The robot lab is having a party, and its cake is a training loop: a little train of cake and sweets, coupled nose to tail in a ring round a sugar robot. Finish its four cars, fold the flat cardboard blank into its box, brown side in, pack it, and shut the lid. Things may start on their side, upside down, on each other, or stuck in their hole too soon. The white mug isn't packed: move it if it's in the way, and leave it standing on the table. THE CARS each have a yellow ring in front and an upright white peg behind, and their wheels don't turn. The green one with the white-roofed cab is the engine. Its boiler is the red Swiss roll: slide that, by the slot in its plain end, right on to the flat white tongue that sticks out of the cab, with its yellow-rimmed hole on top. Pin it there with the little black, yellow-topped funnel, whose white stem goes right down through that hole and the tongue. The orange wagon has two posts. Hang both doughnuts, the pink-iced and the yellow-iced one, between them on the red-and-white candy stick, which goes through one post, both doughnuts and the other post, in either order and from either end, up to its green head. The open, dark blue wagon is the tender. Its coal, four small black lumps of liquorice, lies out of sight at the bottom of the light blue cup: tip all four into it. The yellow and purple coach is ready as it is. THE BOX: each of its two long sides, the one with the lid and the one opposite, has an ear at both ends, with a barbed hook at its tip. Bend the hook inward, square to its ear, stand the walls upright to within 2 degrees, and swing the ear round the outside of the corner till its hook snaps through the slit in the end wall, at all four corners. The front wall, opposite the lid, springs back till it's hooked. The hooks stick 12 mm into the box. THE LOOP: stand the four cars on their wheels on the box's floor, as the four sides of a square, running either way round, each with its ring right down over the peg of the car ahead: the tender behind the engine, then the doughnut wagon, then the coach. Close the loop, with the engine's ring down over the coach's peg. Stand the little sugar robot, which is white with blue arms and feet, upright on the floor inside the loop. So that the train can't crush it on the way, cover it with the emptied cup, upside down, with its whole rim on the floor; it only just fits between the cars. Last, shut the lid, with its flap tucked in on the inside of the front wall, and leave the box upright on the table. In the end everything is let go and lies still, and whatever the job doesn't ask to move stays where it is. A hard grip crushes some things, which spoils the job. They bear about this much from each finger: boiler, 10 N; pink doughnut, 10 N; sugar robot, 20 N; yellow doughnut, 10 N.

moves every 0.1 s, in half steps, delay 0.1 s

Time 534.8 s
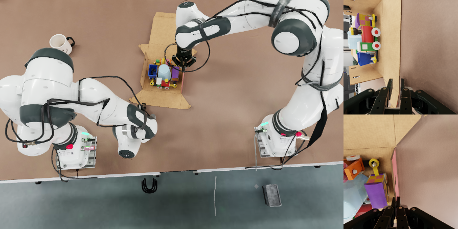C572 R512767396500594466599495485004e595637362 L457782352510557582493582444024e417630307

L498480484493502501500
R501498502496498501496 L501470489493504501500
R501496504493498501496 L506462495493504501500
R501496504493498501496 L510460500
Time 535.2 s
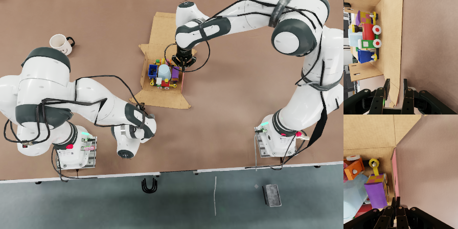C572 R512767396500594466599495485004e595637362 L456781351509558581493581442029e415629307

R501494504491496502496 L514456505
R502494506491496502496 L513458507496502501500
R502492506490496500496 L512458509
R502492506490496500496 L512464509
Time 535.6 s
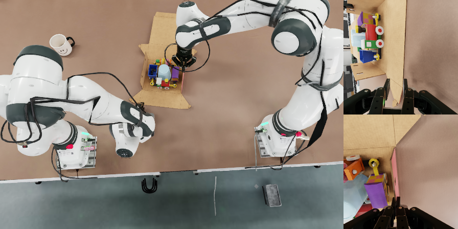C572 R512767396499594465599495484004e595637362 L456778350509560580493580441029e411626307

R502492509488496501496 L512468509
R503490510488496501496 L511474507
R501488512487496503496 L511478507
R503486513486496501496 L511480504
